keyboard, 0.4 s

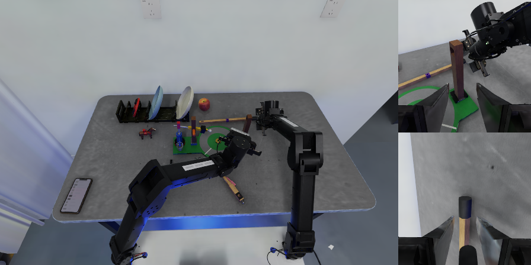R 327 782 737, -5 71 70, 8 71 -70, 30. L 195 651 509, 43 32 85, 89 1 -45, 37. Camera 832, 1 78 63, 100 -1 0

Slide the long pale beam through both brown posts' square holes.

R> a1 f13 w12 x1
